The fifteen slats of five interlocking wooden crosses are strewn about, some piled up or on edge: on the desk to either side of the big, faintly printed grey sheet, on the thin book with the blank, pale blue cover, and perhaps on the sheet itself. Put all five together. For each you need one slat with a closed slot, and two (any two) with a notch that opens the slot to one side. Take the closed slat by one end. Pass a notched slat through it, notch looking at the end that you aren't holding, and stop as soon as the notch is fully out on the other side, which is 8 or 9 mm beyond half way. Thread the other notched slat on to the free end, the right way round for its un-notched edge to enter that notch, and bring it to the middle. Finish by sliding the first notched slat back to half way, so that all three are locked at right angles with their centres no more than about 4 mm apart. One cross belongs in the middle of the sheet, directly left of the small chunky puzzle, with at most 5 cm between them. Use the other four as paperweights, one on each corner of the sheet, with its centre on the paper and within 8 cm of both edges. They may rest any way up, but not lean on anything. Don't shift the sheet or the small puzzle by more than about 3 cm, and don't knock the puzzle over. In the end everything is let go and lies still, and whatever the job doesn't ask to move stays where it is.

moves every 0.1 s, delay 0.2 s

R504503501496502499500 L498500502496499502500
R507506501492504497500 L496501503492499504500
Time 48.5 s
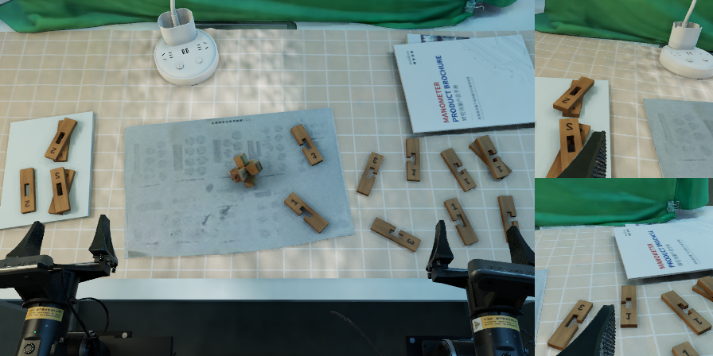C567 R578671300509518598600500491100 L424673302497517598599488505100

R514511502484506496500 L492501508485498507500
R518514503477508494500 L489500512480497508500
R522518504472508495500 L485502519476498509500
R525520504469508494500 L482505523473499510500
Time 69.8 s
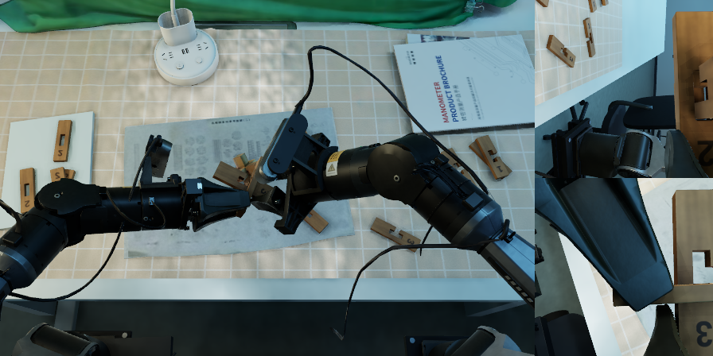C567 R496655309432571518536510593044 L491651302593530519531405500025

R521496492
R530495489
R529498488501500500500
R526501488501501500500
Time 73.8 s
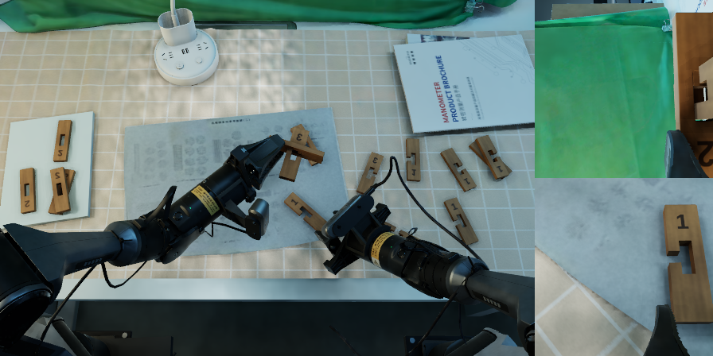C567 R525705311448569550568499573044 L503668332576505564495600497025

hold
hold
R496505504
R492509507
R491509508
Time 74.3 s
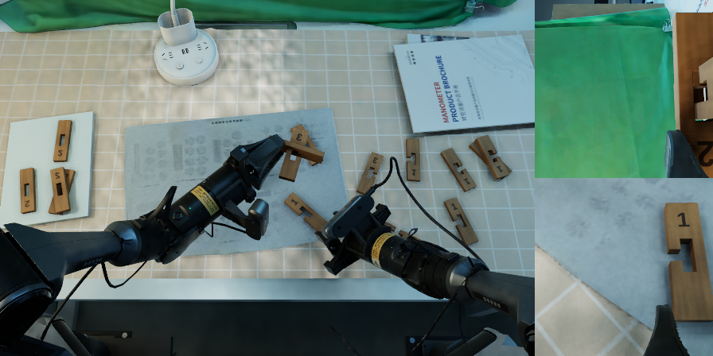C567 R525706311448569550568499573044 L503668332576505564496600497025

R490506510501499501500
R491504510
R491503509
R492502508
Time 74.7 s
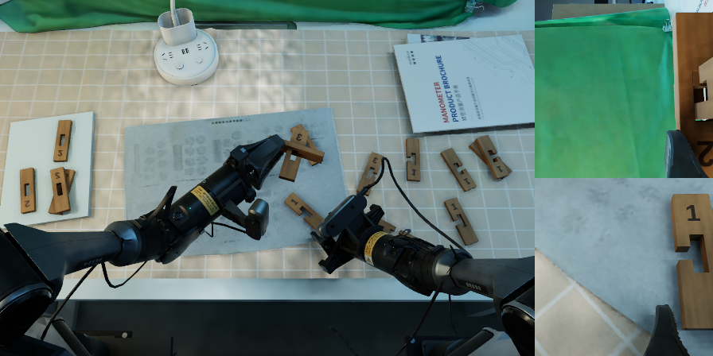C567 R523710313448570549568500573044 L503668332576505564496600497025

R494501507
R494501507
R493501507
R494500506
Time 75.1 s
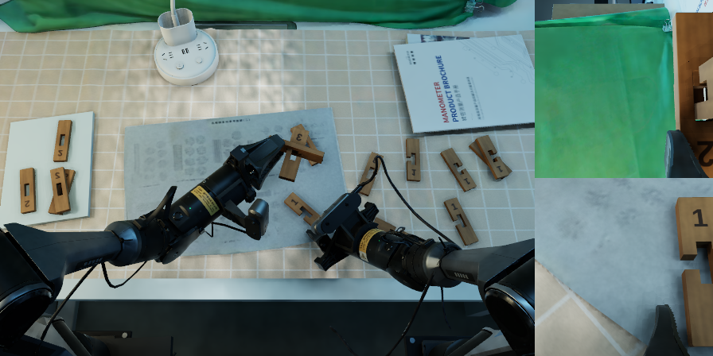C567 R522712314448570548568500573044 L503668332576505564496600497025

R495500505
R497500503
R498500503
R499500502
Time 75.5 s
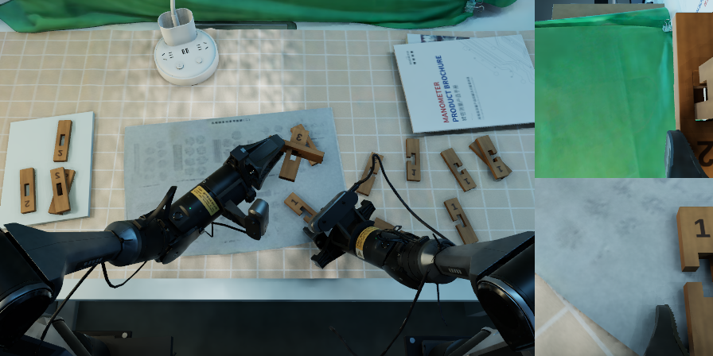C567 R520712315447569549568499574044 L503668332576505564496600497025

R499500502
hold
hold
R500501500500500500460
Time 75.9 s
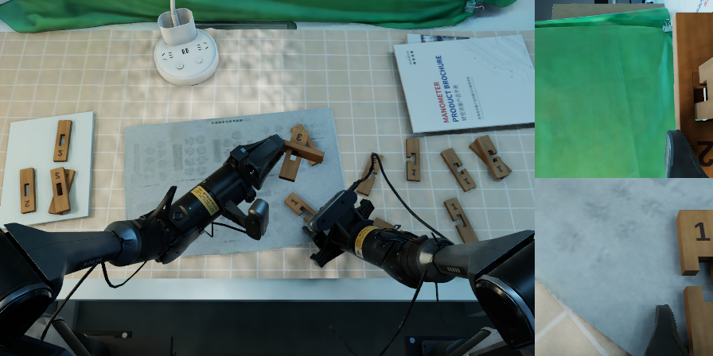C567 R520712316447569549568499574044 L503668332576505564496600497025

R500500500500500500460
R500500500500500500472
R501501500500500500477
R500500500500500500477
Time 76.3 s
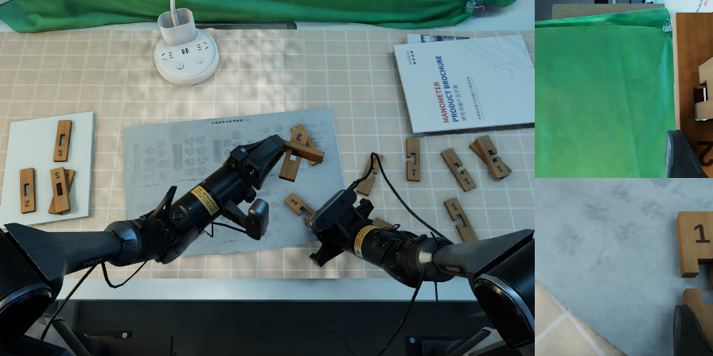C567 R520712316447569549568499574024 L503668332576505564496600497025

R500500500500500500477
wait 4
R499495499499500501490
R498489498
R499478499497504503490
R500467501497507504490
R502464502494514508490
R505466503492520510490
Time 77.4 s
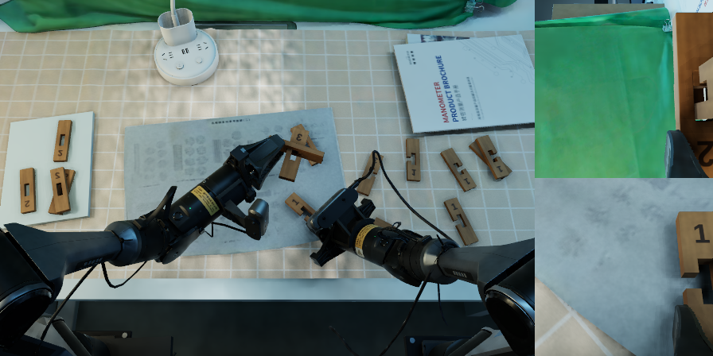C567 R520708315448570549570503571024 L503668332576505564496600497025

R506473501488527515490
R507478500485531518490
R508480500483535521490
R509481501481537522490
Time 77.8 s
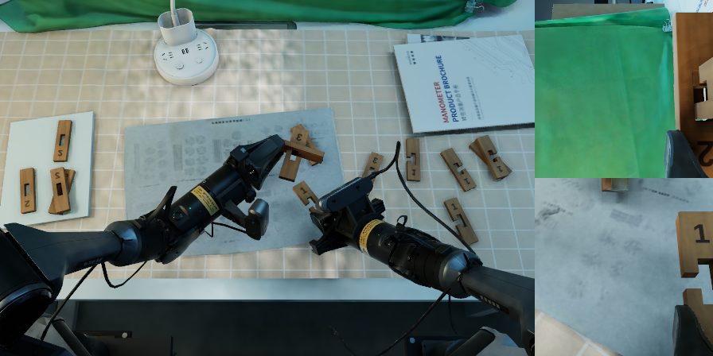C567 R522700315453570554585519550024 L503668332576505564496600497025

R508481502481536523490
R508480502481535524490
R506479501480534525490
R505478500480534526490
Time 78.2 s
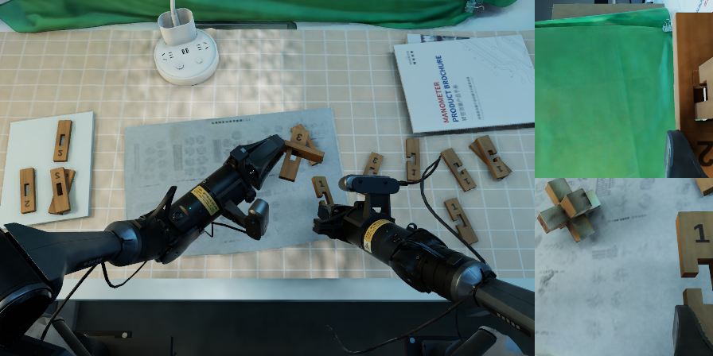C567 R526696315459571557589546506024 L503668332576505564496600497025

R505478499479533527490
R505478499479532528490
R505479498478531528490
R504479498478530528490
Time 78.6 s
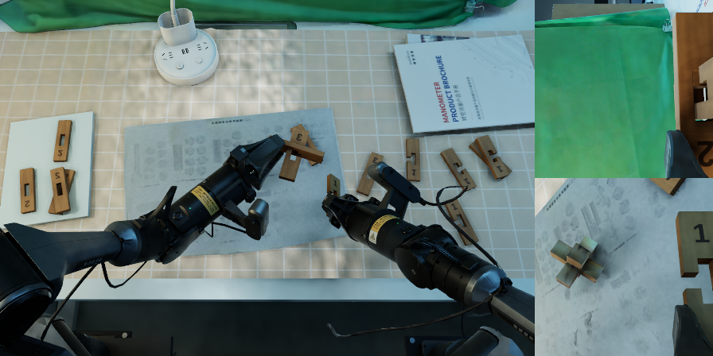C567 R527691314461573556571563468024 L503668332576505564496600497025

R504479498478529528490
R504479498478529529490
R503478499478529530490
R503478500479529530490
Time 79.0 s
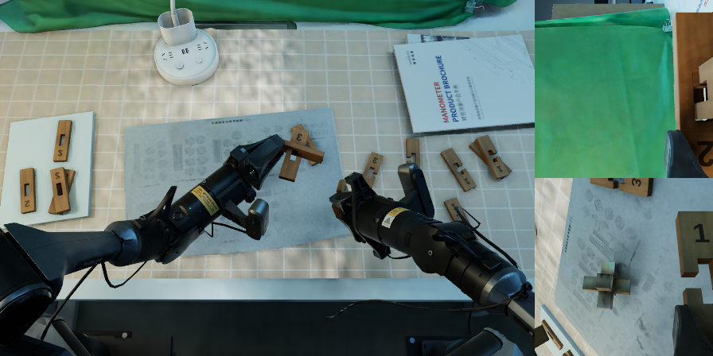C567 R528686313457574551528565429024 L503668332576505564496600497025

R502477501479528531490
R502476501479527532490
R502475500480526533490
R501475500480525534490
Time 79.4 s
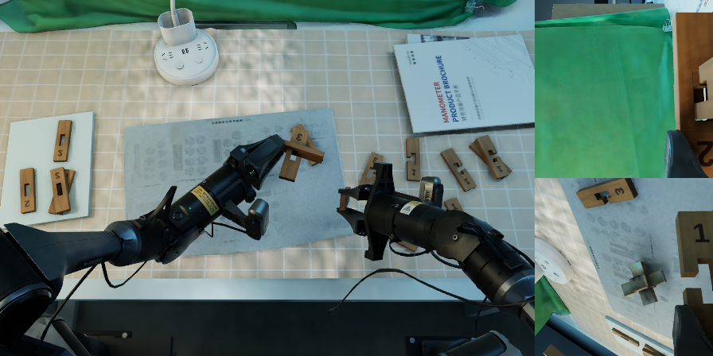C567 R529680313449571549483547413024 L503668332576505564496600497025

R500476501481523532490
R499479502482521531490
R493481507485517526490
R487481511488514521490
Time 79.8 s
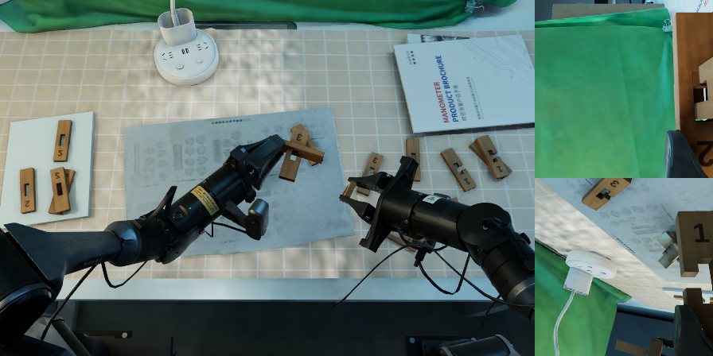C567 R529673315440562551448518417024 L503668332576505564496600497025

R482484514492509514490
R479486517495506509490
R486491512498503505490
R493494507499502504490
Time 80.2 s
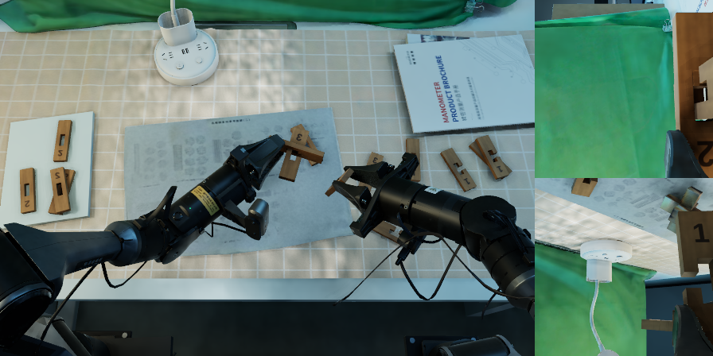C567 R524669319435557551437499422024 L503668332576505564496600497025

R497496502499501503490
R498496500
R498496500
R498496500
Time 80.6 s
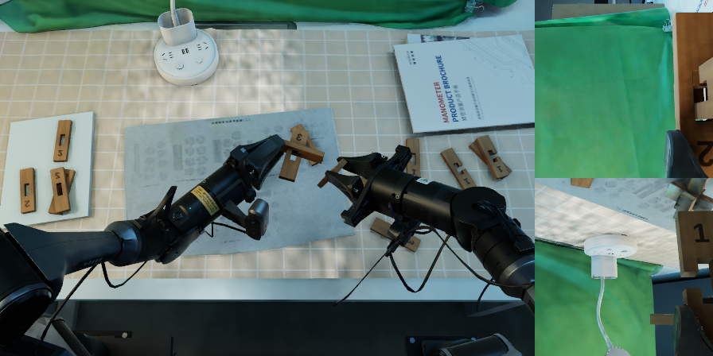C567 R523668321436556552436498424024 L503668332576505564496600497025

R498497500
R498498499
R499499499
hold
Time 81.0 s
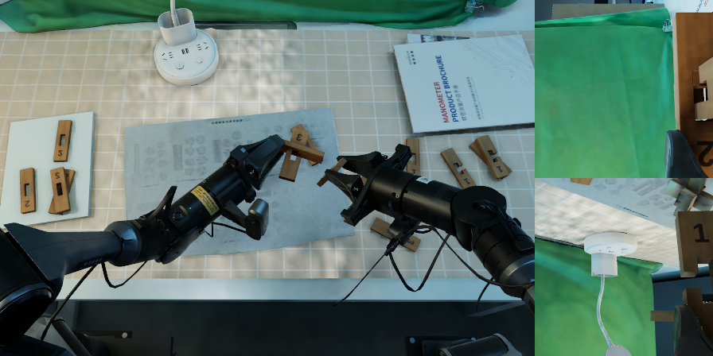C567 R523667321435555553436497424024 L503668332576505564496600497025

hold
hold
hold
R499498501501499500490
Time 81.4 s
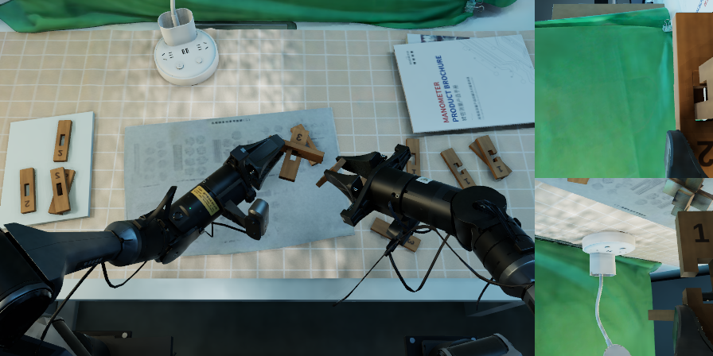C567 R523667321435555552436497423024 L503668332576505564496600497025

R499496502501497500490
R498494503501496500490
R498495503501495500490
R498497504501496499490
R497500504501498498490
R497501504
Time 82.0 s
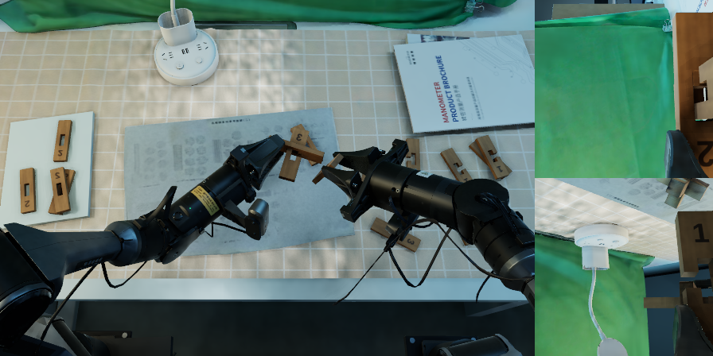C567 R521665322431553550439495421024 L503668332576505564496600497025

R497501505
R497501505
R498501505
R499501505
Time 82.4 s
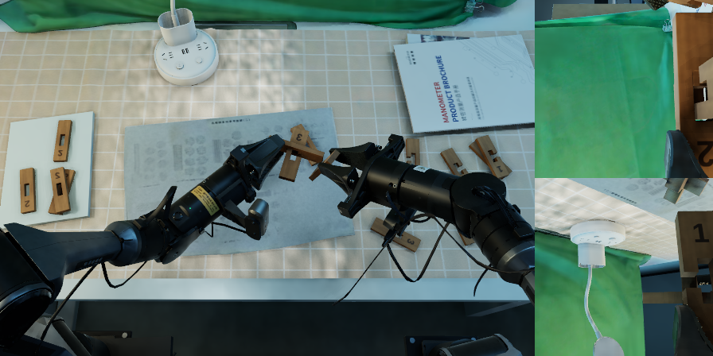C567 R520664323431553549440496420024 L503668332576505565496600497025

R499501506
R501500507
R502498507 L502500498
R503496506 L502500498
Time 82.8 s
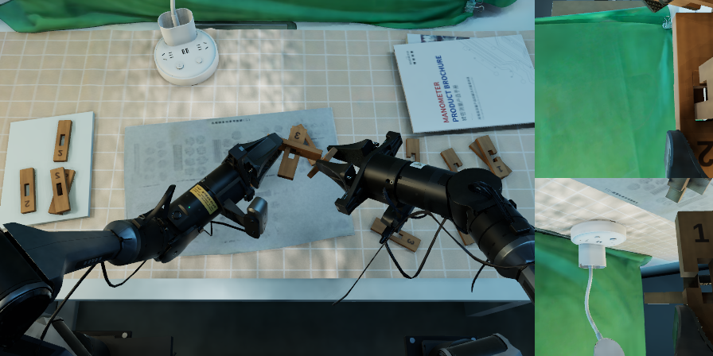C567 R519664324431554549440496420024 L502668332576505565496600497025

R503495504 L502500498
R503493503 L502500498
R503493502 L502501498
R502493501 L502501498
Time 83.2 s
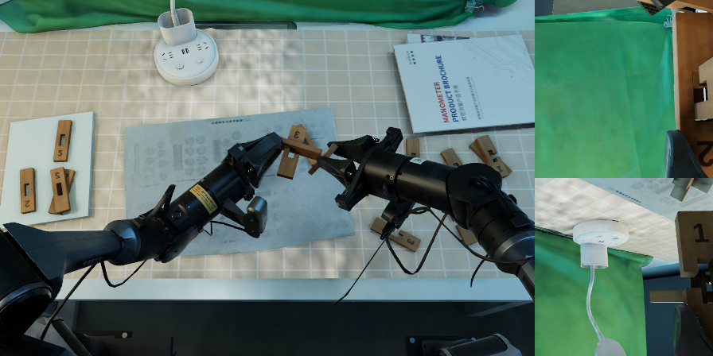C567 R520663325432554549440496420024 L502668332576505565496600497025

R502494500
R502494500
R501494501
R501495501
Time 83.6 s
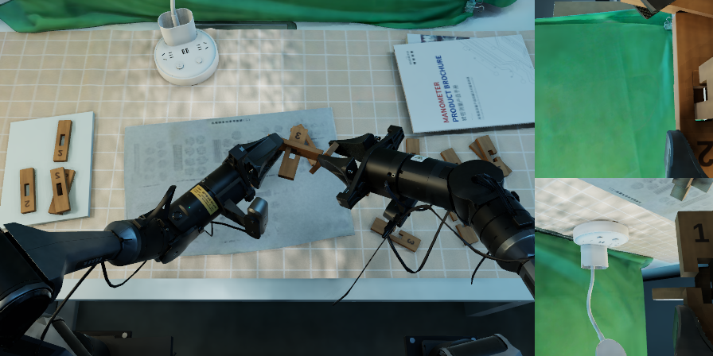C567 R520663325432555548440496420024 L503667332576505565496600497025

R501495501
R501495501
R501495501
R501495501
R501495501
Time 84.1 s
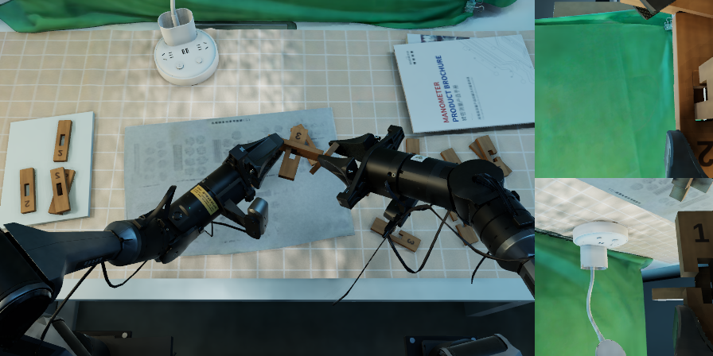C567 R520663325432555548440496420024 L503667332576505565496600497025

R501496501
R501497501
R501497501
R500498501 L499502500
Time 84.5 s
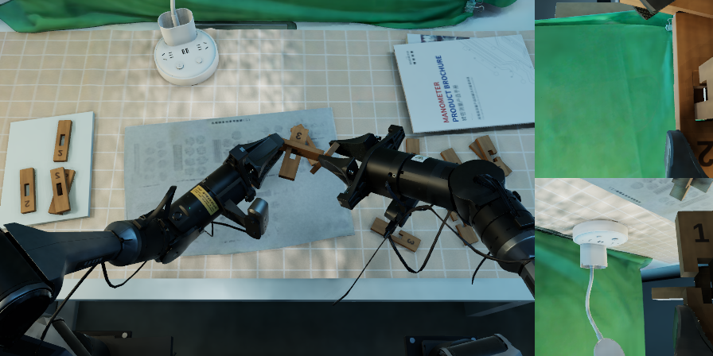C567 R520662325432555549440497420024 L503667332576504565497600498025

R500498501 L499502500
L499502500
L499502500
L499502500
hold
L499502500
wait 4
R499500501500495501490
R499499501499491502490
R499499503498487500490
R498500503497485499490 L500502500
R496501503497484498490 L500502500
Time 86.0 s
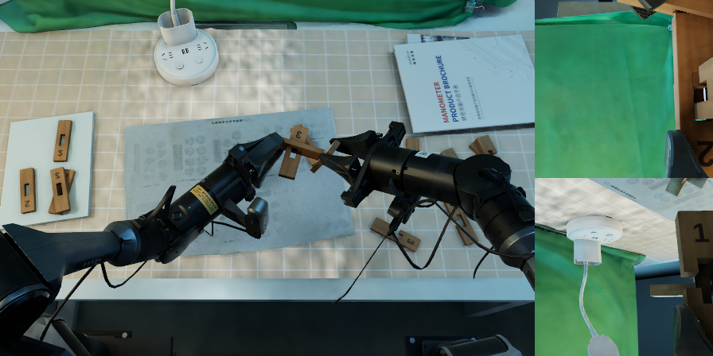C567 R520661325428554543446496416024 L503666332576503565498600498024

R495501502496484496490 L501503500
R495502501497486495490 L501503500
R495502501497487495490 L501503499
R494503500496489495490 L501503499
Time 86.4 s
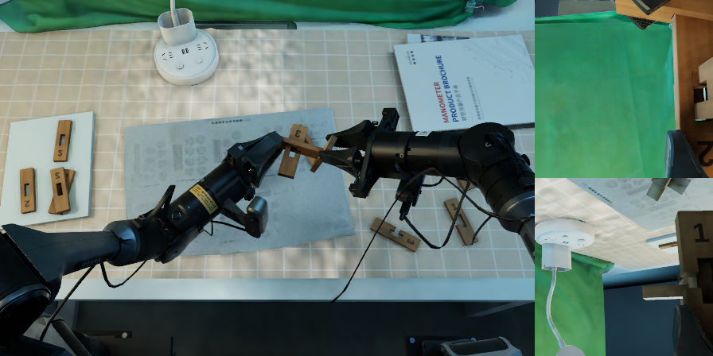C567 R519661326425559529462496408024 L502666332576503565498600498024

R493503500496490494490 L501503499
R493505500496493494490 L501503499
R492506500496495494490 L501502499
R492507500496498496490 L501502499
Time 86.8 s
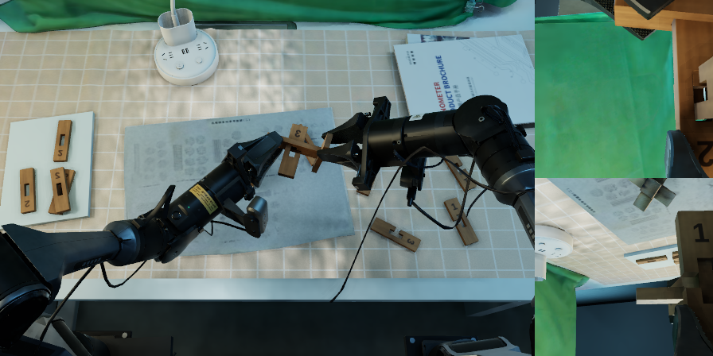C567 R519661326426565519472497404024 L502666332576503565498600498024

R493507500496499497490 L501502499
R493507500496500499490 L501502499
R491507501497500500490
R489507502
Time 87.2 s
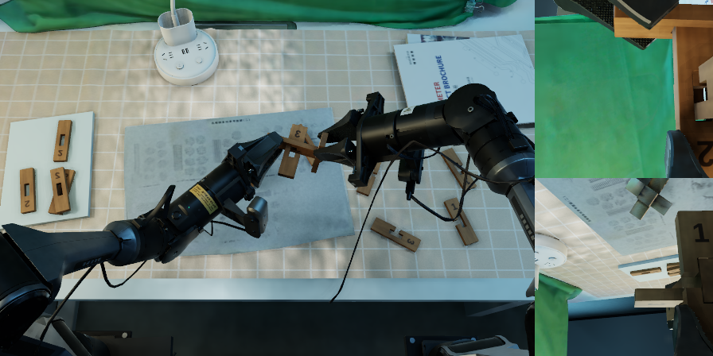C567 R518661327429569516474496404024 L502667332576504565497600497024

R487506503
R489506502
R489505502
R488504503
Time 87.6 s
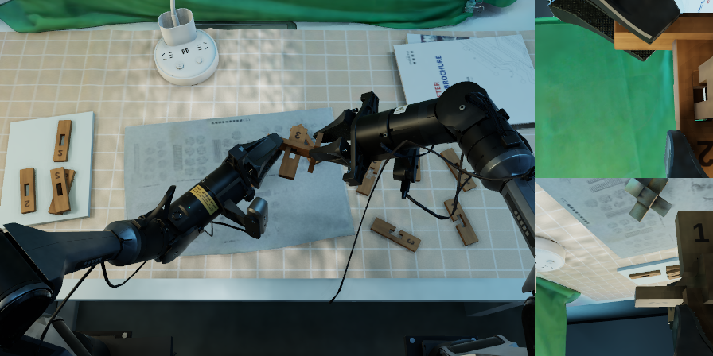C567 R516662327429569516475496403024 L503667332576505565496600497024

R490504502
R490503502 L500498501
R489503502 L500498500
R488503503 L500498501
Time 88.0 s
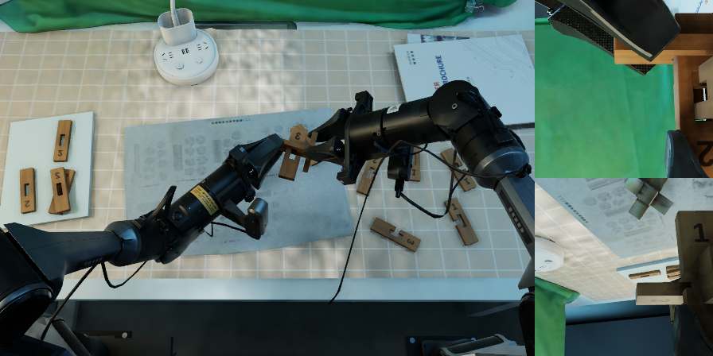C567 R514662328430569515474495403024 L503668332576505565496600497024

R487503503 L500498500
R487503503 L500498500
R487503503 L500498500
R487503503 L500498500
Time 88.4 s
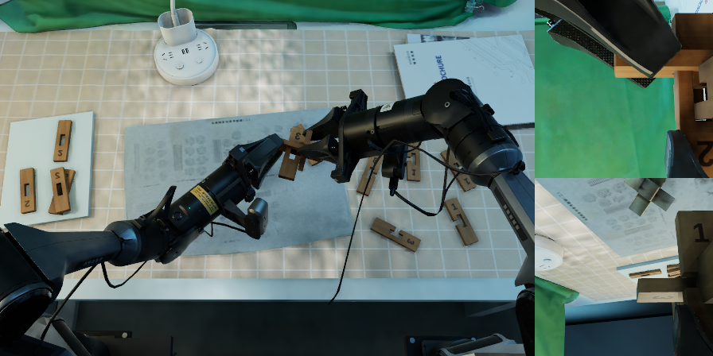C567 R512662329430569515475495403024 L503668332576505565496600497024

R488503503498501500490 L500498500
R488503503
R489503502 L501498500
R491503502
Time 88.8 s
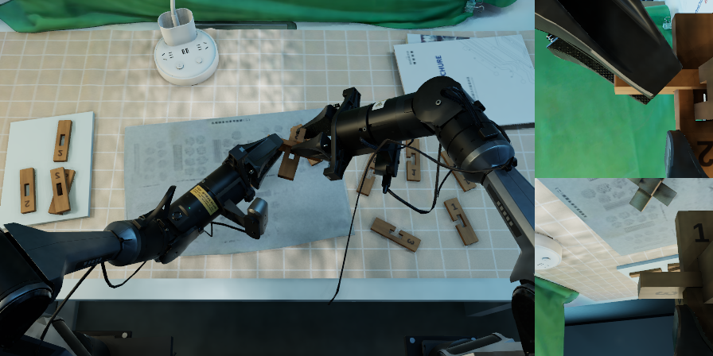C567 R510662329430570515474495403024 L502668332576505565496600497025

R493504501 L501498500
R494504501
R494504501
R494504501
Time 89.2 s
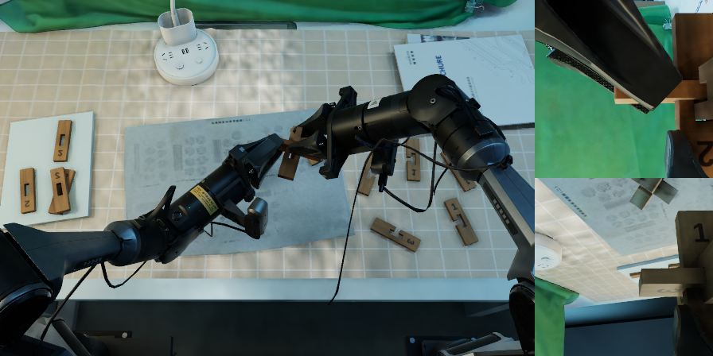C567 R508662330430570515474495404024 L503668332576505565496600497025

R496503501
R497503500
R497502500 L500498500
R497502500 L501497500
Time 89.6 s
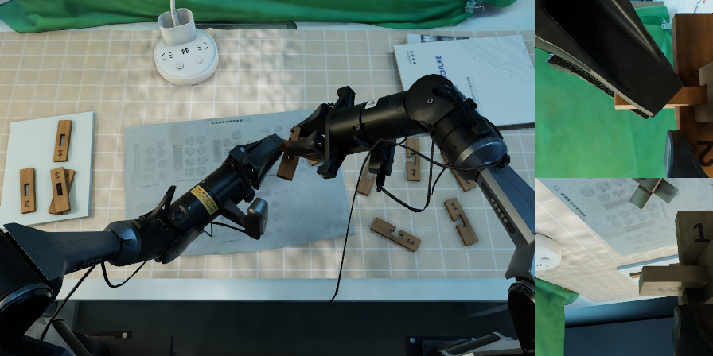C567 R508663330430570515474495404025 L502668332576506565495600497025

R498502499 L501498500
R499501499 L501498499
R499501498 L502497499
R499501498 L502497499
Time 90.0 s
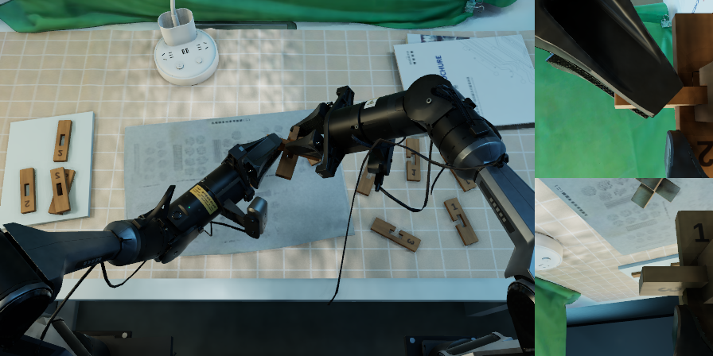C567 R507663330430570515473495404025 L502668332575506566495600496025

R499501498500500500540 L502497499
R499501498500500500540 L502497499
R500502498499500500540 L501497500
R505505498499499498540 L496494504501498497490
R506506498499499497533 L495494505501498497490
R505506498499499497518 L496494505501498497490
